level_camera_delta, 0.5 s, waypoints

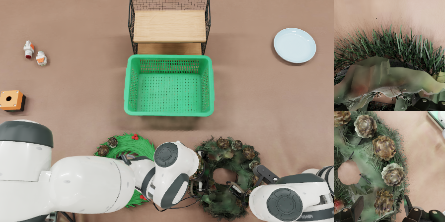R 243 957 40, 2 100 5, 76 2 -65, 70. L 140 1014 133, 43 90 -1, 3 0 100, 89. Camera 1051, -2 93 36, 100 2 0

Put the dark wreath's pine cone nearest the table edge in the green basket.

R497507499500501498499 L498516500500500502499
